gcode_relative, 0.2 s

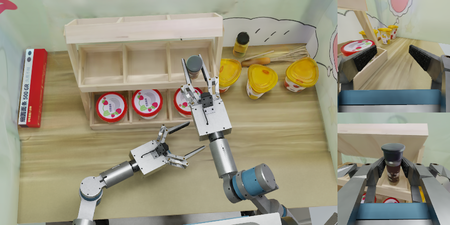R 513 -88 326, 99 10 -10, 11 -99 4, 37. L 372 -91 104, 36 -90 -25, -93 -38 2, 83. Camera 59 40 1277, 32 -5 -95, -14 -99 0

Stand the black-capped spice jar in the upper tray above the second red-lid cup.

T1 G91 G1 X11.1 Y1.0 Z-1.6 A0.5 B-2.0 C0.8 S31.4
T2 G91 G1 X-4.5 Y7.3 Z8.5 A0.6 B0.0 C0.1 S93.1
